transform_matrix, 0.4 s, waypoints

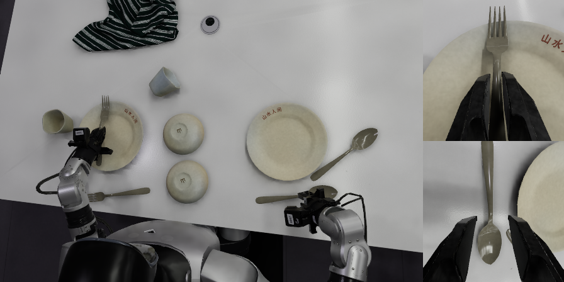R 126 -276 71, 21 34 -92, 95 14 27, 30. L 301 270 33, 79 0 -61, 0 -100 0, 9. Camera 145 -202 850, 15 18 -97, 4 -98 -18
right matrix: -0.225 0.951 0.211 0.126 0.929 0.144 0.342 -0.276 0.295 0.273 -0.916 0.071; gripper: 0.030
left matrix: 0.611 0.000 0.792 0.301 0.004 -1.000 -0.003 0.270 0.792 0.004 -0.611 0.033; gripper: 0.009

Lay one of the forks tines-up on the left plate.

right matrix: -0.208 0.956 0.209 0.124 0.933 0.130 0.336 -0.281 0.294 0.265 -0.918 0.070
left matrix: 0.616 0.000 0.788 0.301 0.007 -1.000 -0.005 0.269 0.788 0.008 -0.616 0.031; gripper: 0.000
